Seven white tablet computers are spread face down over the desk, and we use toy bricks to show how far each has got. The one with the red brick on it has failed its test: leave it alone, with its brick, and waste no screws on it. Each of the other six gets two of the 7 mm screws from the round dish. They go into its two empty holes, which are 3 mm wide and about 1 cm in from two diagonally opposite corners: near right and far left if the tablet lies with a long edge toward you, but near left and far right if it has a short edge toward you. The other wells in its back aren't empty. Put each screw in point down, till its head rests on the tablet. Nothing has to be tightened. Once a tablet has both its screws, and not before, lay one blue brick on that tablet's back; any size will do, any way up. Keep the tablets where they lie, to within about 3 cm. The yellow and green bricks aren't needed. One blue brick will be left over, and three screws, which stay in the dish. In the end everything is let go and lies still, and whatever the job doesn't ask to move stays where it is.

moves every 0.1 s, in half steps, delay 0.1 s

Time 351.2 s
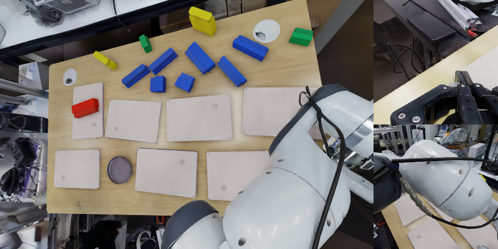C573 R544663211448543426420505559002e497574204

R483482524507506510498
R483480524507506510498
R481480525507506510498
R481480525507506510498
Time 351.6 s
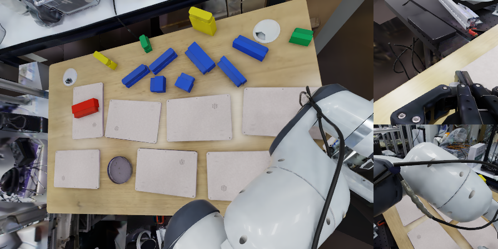C573 R544662211448543426420504560002e498574203

R485484520506506508498
R489490515506504505498
R492494510504504502498
R493498505
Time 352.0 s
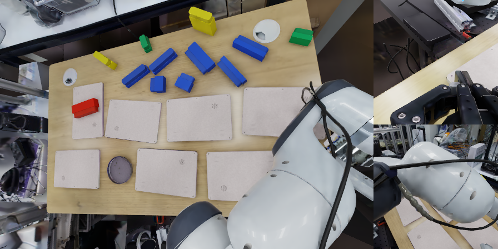C573 R543661213445543428421500561002e498575203

R494498502
R496498501
R497498500
hold
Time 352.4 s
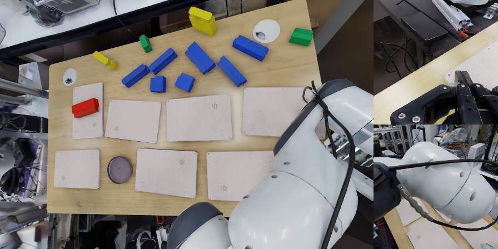C573 R542660214444543429421500562002e499574203

hold
hold
hold
hold
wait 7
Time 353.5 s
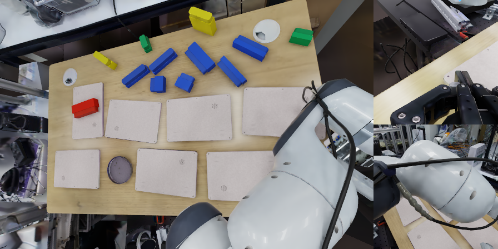C573 R542660214444543429421500562002e498574203

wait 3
R498504490
R494504477
R487506465
R484506457
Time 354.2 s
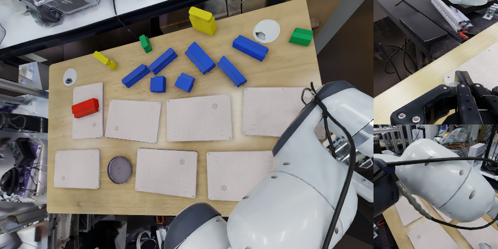C573 R541661212444543429422500562002e498572203

R485506454
R486506456
R491506463
R493508469
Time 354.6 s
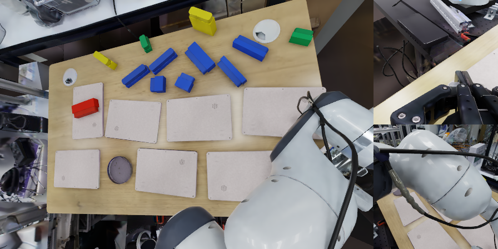C573 R538663207443543430423500564002e496567202

R498510477
R503510480500494500498
R507510485500494500498
R509510489500494500498
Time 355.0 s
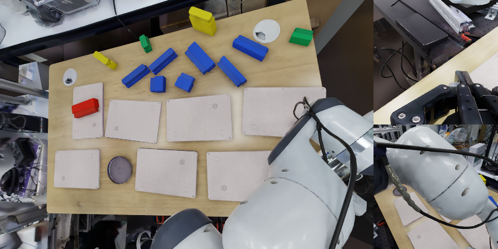C573 R537665205443543430423500564002e495565202

R511508492500494500498
R513508494500494500498
R513508494500494500498
R513508494500494500498
R513510494500494500498
R514510495500494500498
R514510495500494500498
R514510495500494500498
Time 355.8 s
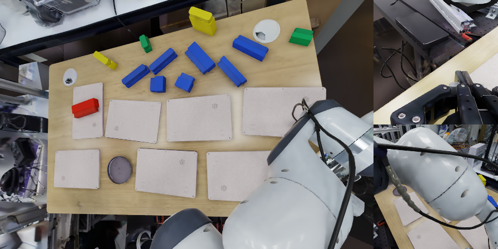C573 R537666204443543430423500564002e495565202

R514510495500494500498
R514512495500494500498
R512512496500494500498
R511510495501494502498
R511510495
R511510495
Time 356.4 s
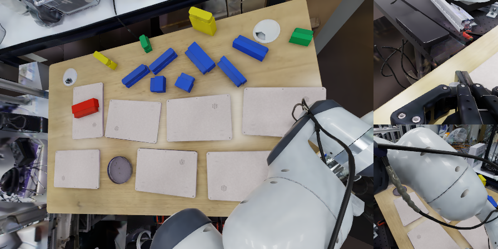C573 R537666204443544430423500563002e495566202

R511510495
R511510495
R509508496
R506506498
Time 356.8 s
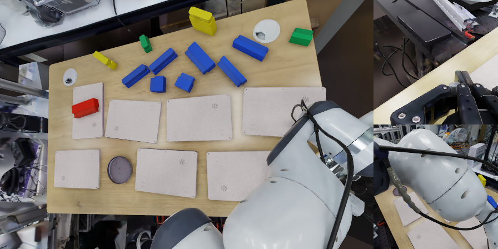C573 R537667203444543429421499562002e495566202

R506504501
R505502504
R505500504
hold
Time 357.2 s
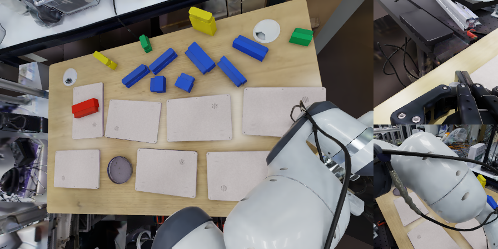C573 R538668204445544429421500561002e495567203

R501500502
hold
R499502498
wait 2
R499504498
R499504498
R499504498
R499504498
R500504500
R500504500
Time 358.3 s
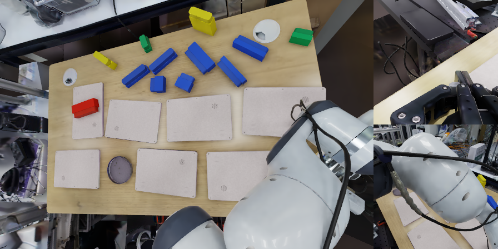C573 R538668204445543429421500561002e496567203

R500504500
R499504498
R499504498
R500504500
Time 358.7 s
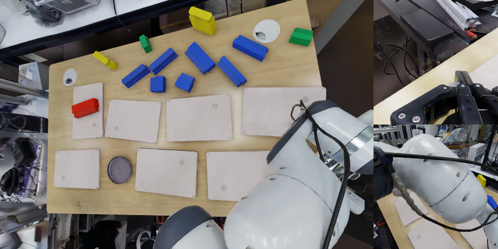C573 R538668204444543429421499561002e496568203

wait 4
R500502500
R498502497
R498502497
R498504497
R499504498
R500504500
R500504500
R500504500
R500504500
R499504498
R499504498
R499504498
R499504498
R499504498
R499504498
R499504498
R499504498
R499504498
R499504498
R499504498
R499504498
R499504498
R499504498
R499500498499500498514
R500494500499500498508
R501492502499500498513
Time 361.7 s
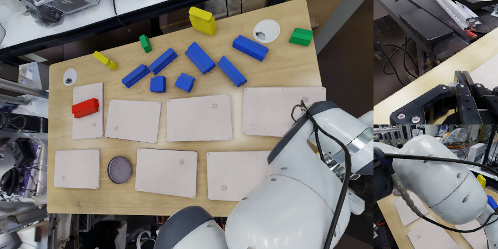C573 R538668204444543429421499562013e496568203

R506490501
R506490501499500498524
R506488501499500498519
R504488502499500498516
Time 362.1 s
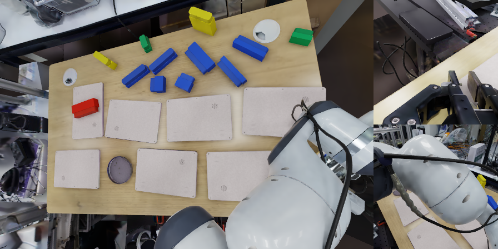C573 R539669203444544430422499562033e496568202

R499488508497498500507
R494488512
R494488512
R494488512
R495488511
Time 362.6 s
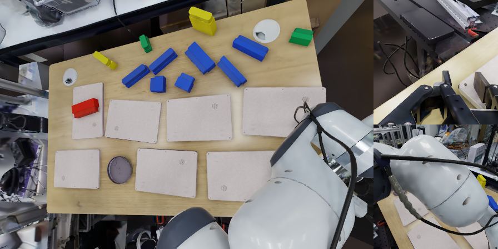C573 R539669204445544429421499561036e496568202

R497488507
R502488499
R503488493
R503492490
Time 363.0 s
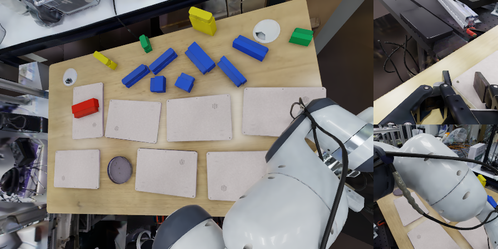C573 R538668205445544429421500561036e495568203

R504494492
R504498495
R503498498
hold
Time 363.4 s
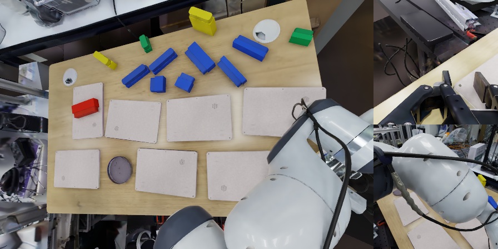C573 R539667204445543429421500561036e496568203

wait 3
R497488500503500500500
R497476500506498501500
R481462501516494506500
R466448500526488509500
R430442501540480511500
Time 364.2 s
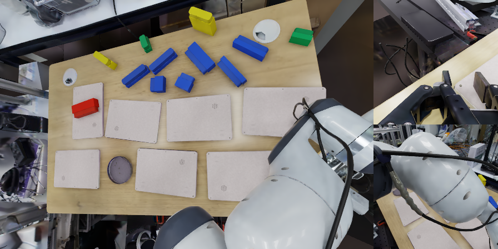C573 R539665205445544429420497560036e494564202

R398442501551476513500
R358448500556470514500
R328452496559466515500
R306462492559464515500
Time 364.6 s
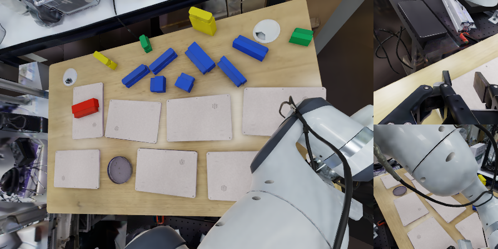C573 R524658209451557434413478545036e483544196

R295468488559464515500
R290474484560462512500
R288480483560462512500
R286482485559462510500
